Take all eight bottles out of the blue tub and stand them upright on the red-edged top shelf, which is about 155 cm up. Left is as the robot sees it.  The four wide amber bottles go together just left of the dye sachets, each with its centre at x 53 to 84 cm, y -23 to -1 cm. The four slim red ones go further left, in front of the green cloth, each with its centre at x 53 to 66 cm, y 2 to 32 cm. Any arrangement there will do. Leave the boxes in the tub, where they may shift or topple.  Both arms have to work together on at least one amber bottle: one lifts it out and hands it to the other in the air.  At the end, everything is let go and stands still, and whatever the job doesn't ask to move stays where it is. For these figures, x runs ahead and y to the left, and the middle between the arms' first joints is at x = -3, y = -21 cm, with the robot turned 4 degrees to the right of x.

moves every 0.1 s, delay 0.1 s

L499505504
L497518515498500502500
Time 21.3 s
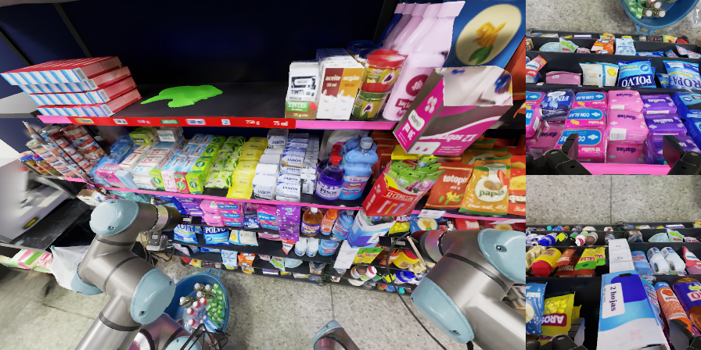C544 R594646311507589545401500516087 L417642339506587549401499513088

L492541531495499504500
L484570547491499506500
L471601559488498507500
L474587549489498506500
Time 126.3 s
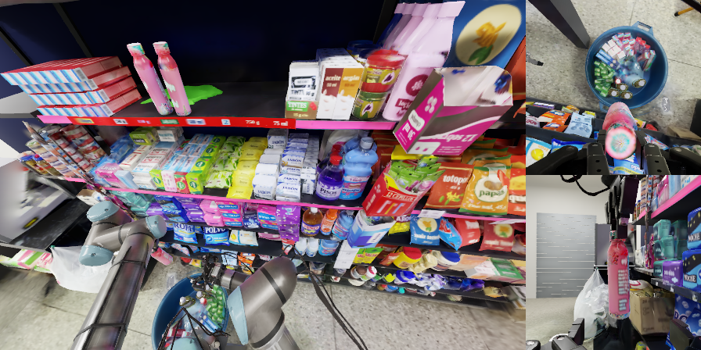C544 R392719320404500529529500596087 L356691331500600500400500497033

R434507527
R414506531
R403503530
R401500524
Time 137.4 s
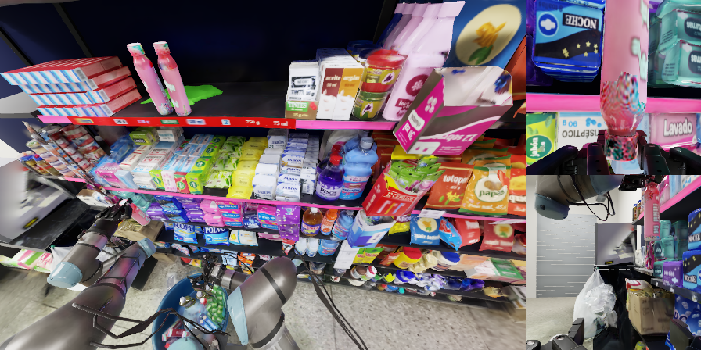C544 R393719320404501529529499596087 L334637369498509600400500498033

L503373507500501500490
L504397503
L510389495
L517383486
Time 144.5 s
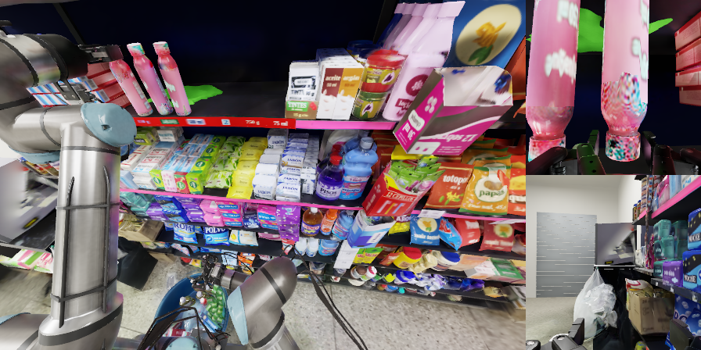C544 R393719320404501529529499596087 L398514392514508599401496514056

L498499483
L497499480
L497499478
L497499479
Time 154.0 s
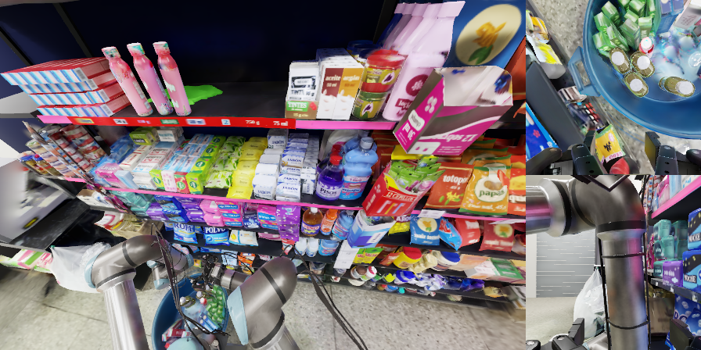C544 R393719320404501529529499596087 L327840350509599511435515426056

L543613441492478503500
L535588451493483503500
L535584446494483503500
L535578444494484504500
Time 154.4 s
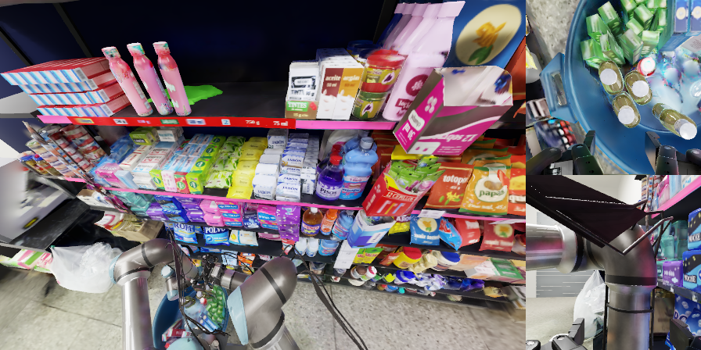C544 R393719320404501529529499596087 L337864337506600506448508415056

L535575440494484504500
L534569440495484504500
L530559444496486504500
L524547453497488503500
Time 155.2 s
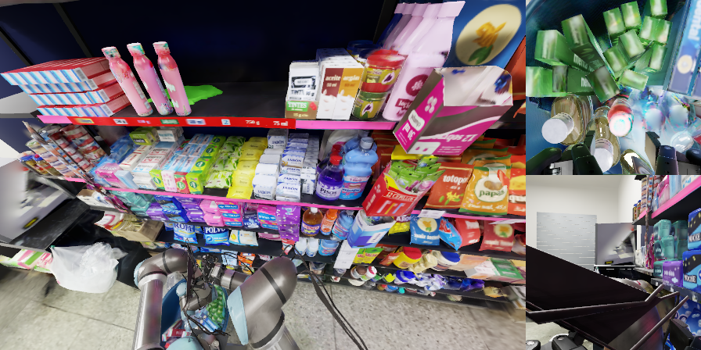C544 R393719320404501529529499596087 L349889315500600500465500406056

L502504497
L501502499
hold
hold
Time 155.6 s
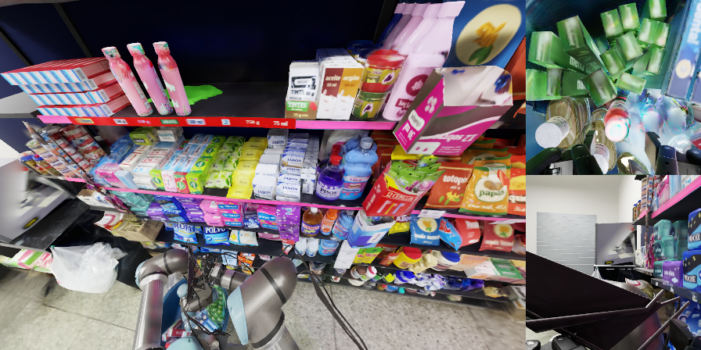C544 R393719320404501529529499596087 L349890314500600500466500406056

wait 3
L499506501
L499512501
L499517501
L500521500
L500520500
L500521500
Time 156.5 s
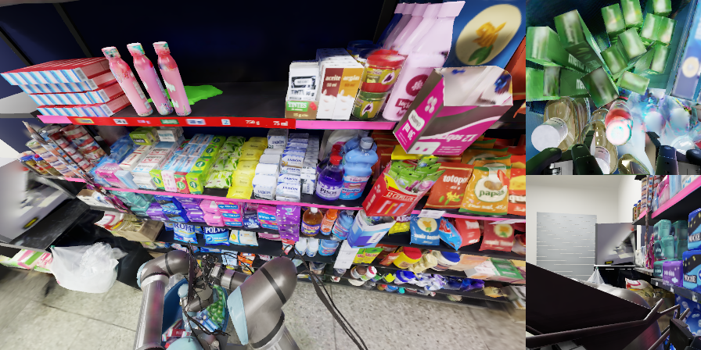C544 R393719320404501529529499596087 L349894315500600500466500406056

L500522500
L500523500
L500524500
L500521500
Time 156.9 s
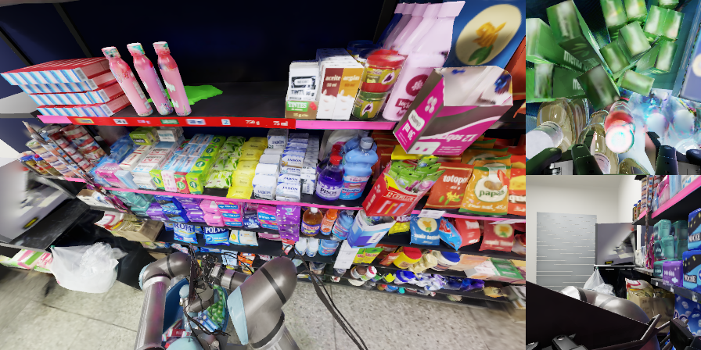C544 R393719320404501529529499596087 L349899315500600500466500406056

L500516500500500500460
L500511500500500500460
L500507500500500500460
L500504500
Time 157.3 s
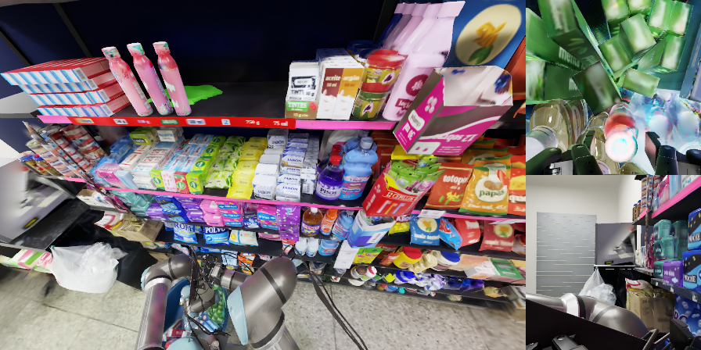C544 R393719320404501529529499596087 L349903315500600500466500406046

L500502500500500500460
L501501500500500500467
L501492499499500500467
L501486499499500500467
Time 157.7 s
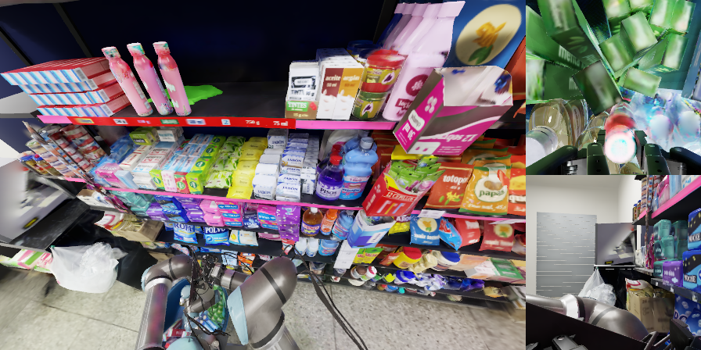C544 R393719320404501529529499596087 L349903315500600500466500406033

L501480499
L500476501
L500475501
L500474501
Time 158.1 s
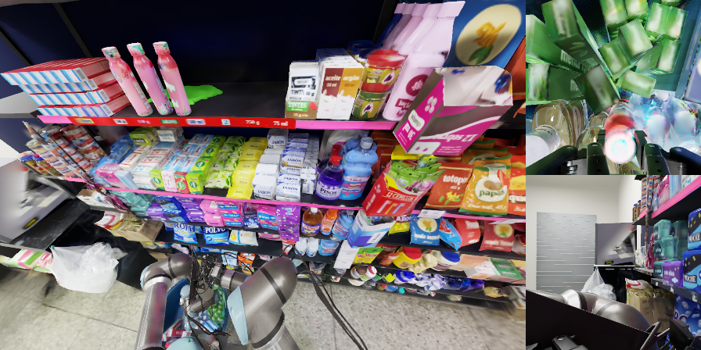C544 R393719320404501529529499596087 L349899315500600499466499406033

L499474501
L499474501
L499479501
L499478501
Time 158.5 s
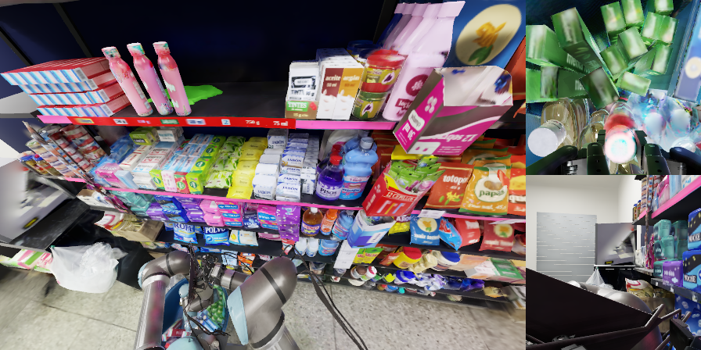C544 R393719320404501529529499596087 L349893315500600499466499406033

L499478501
L499476500
L499475500
L499474500
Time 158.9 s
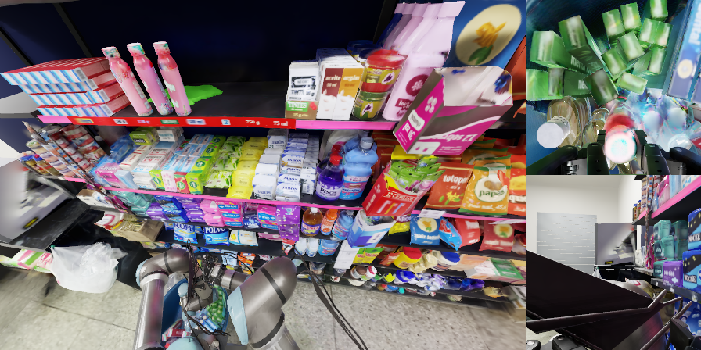C544 R393719320404501529529499596087 L349888315500600499466499406033

L499474500
L499474501
L499474501
L499479501
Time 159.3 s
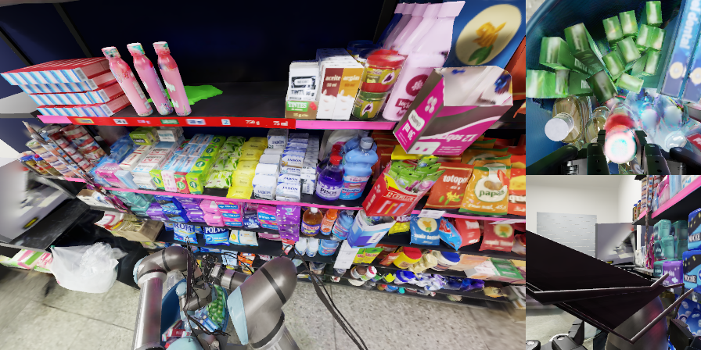C544 R393719320404501529529499596087 L349882315500600499466499406033

L500479501
L500478500
L500476500
L499475500
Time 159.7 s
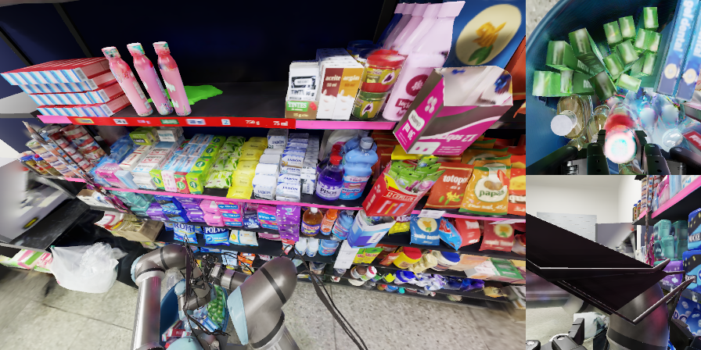C544 R393719320404501529529499596087 L349877315500600499466499406033

L499474501
L499474501
L499474501
L500474501
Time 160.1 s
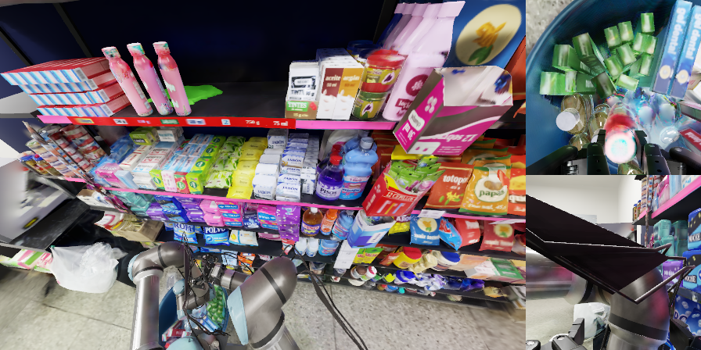C544 R393719320404501529529499596087 L349871315500600499466499406033

L500479500
L500479500
L500478500
L499476501
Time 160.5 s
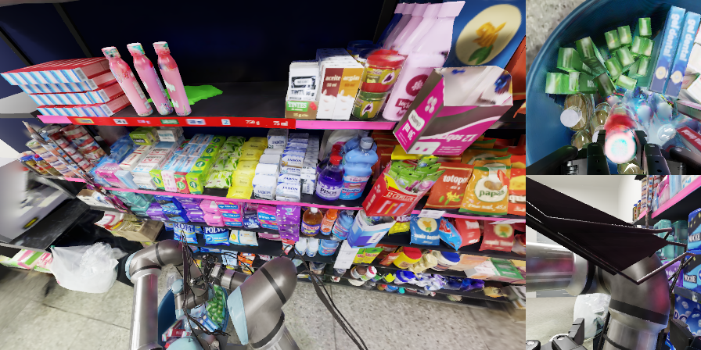C544 R393719320404501529529499596087 L349866315500600499466499406033

L499475501
L499474501
L500474500
L500474500
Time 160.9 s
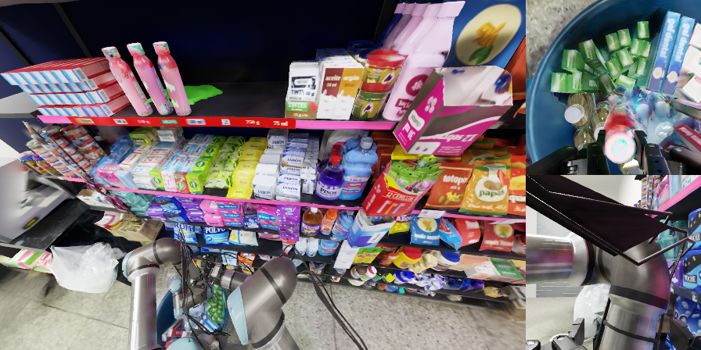C544 R393719320404501529529499596087 L349860315500600500466499406033

L500474500
L500479500
L500485500
L500490500
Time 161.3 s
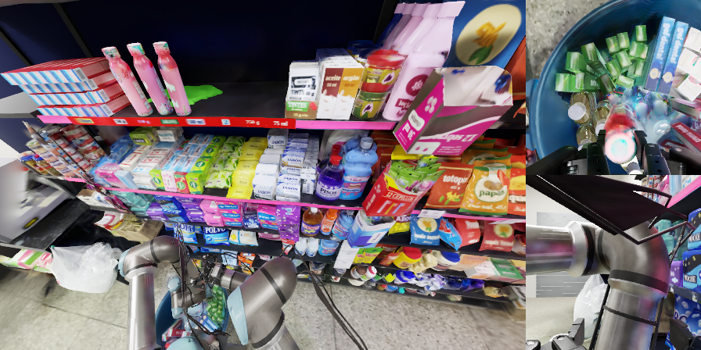C544 R393719320404501529529499596087 L349855315500600500466499406033

L500494500
L500497500
L500498500
hold
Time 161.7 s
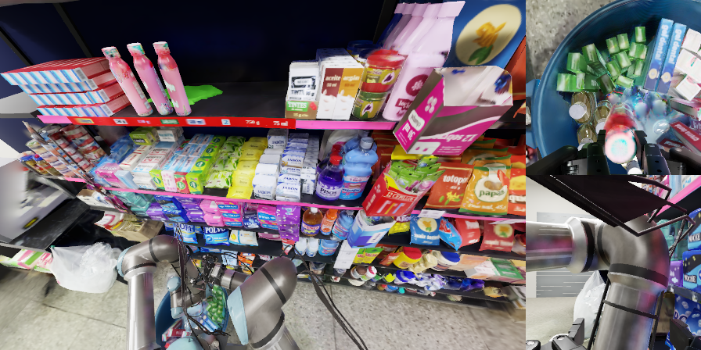C544 R393719320404501529529499596087 L349854315500600500466499406033

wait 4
L499499502
L496492509501503500490
L492482520501506500490
L487468535501509500490
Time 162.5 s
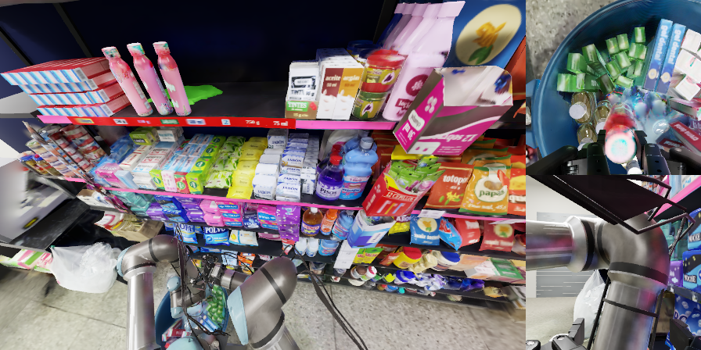C544 R393719320404501529529499596087 L349853316500600500465500406033

L483453548500513500490
L480436560500517500490
L479419568500520500490
L479401573500523500490
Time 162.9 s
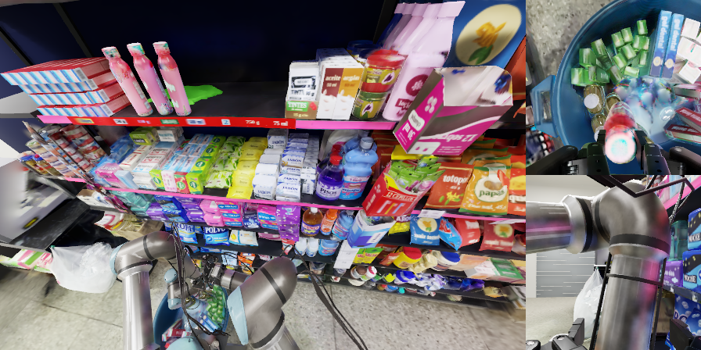C544 R393719320404501529529499596087 L345841328500600500455500411033

L484419557500519500490
L485405557500521500490
L488391555500523500490
L490369555500526500490
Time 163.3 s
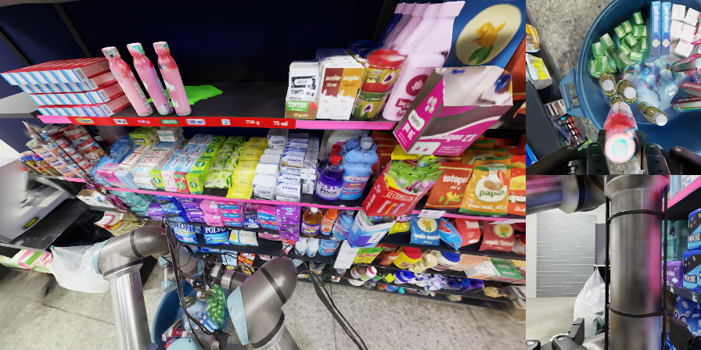C544 R393719320404501529529499596087 L340819342500600499440500420033

L493392543500521500490
L497378537501523500490
L502367529501525500490
L503392520501521500490
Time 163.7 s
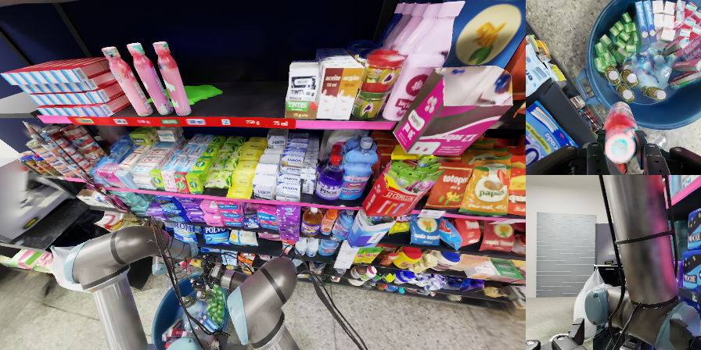C544 R393719320404501529529499596087 L339790353500600500425500434033

L507377514500523500490
L512367504500525500490
L511393501500520500490
L515381491500522500490
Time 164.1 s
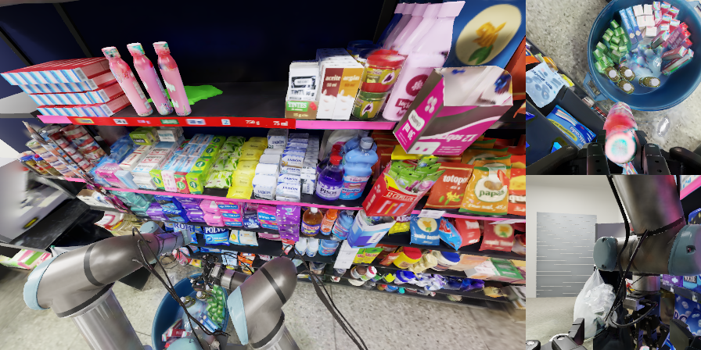C544 R393719320404501529529499596087 L341760356500600500414500449033

L519376481500524500490
L516401482500519500490
L520394473500521500490
L523393465500521500490
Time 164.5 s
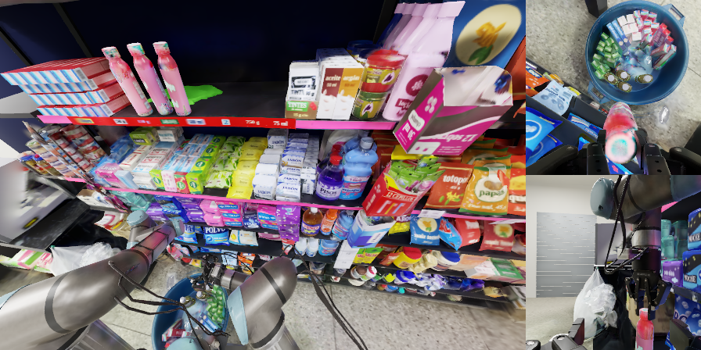C544 R393719320404501529529499596087 L345734353500600499406500465033

L526390456501522500490
L528393449501522500490
L527403447501521500490
L525418450500519500490
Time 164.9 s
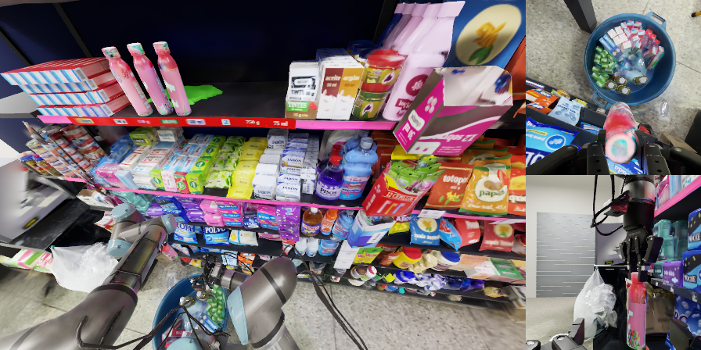C544 R393719320404501529529499596087 L351708342500600500402500482033

L521435457500515500490
L516454467500511500490
L510471479500507500490
L506483488500504500490
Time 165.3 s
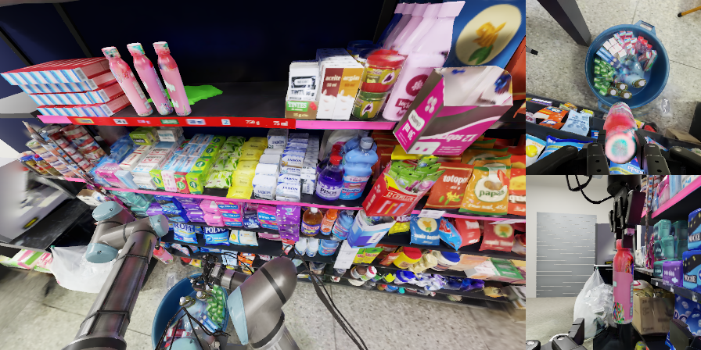C544 R393719320404501529529499596087 L355693332500600500400500494033

L503491494
L502495498
L501497499
hold
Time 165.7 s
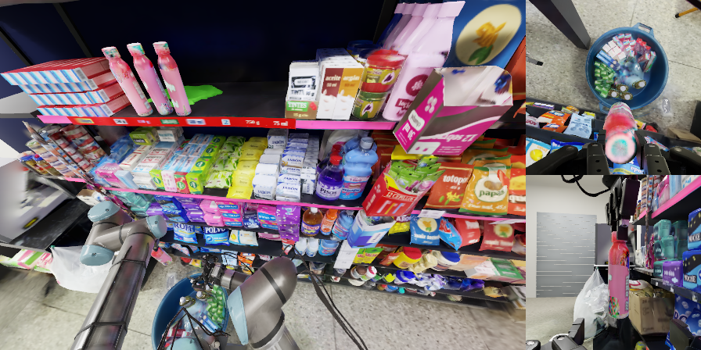C544 R393719320404501529529499596087 L356691331500600500400500496033

hold
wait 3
R495501503
R483503509
R464505517
